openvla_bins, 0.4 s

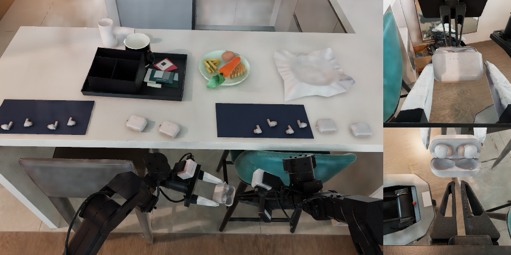R 137 193 790, -82 15 56, 26 -76 59, 9. L 72 179 801, 96 24 -14, -27 76 -59, 60. Camera 751, 2 -61 -79

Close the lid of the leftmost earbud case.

128 132 133 133 117 138 22 128 128 128 128 128 128 49
